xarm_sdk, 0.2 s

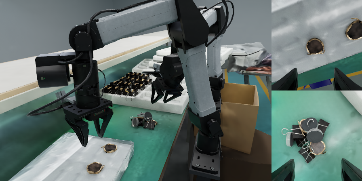R 197 74 108, 49 -13 -86, -57 -80 -20, 63. L 276 439 130, -1 0 -100, -34 -94 1, 50. Camera 1 836 411, 34 -88 -32, -93 -36 -1
right.set_servo_cartesian([197.3, 73.8, 107.8, -166.7, -27.9, -41.6])
right.set_gripper_position(542)
left.set_servo_cartesian([276.4, 439.4, 130.1, 179.6, 0.5, -20.1])
left.set_gripper_position(433)

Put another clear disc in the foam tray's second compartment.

right.set_servo_cartesian([199.1, 72.2, 104.2, -167.3, -27.7, -41.3])
right.set_gripper_position(544)
left.set_servo_cartesian([275.1, 440.5, 130.2, 179.8, 0.9, -20.1])
left.set_gripper_position(423)
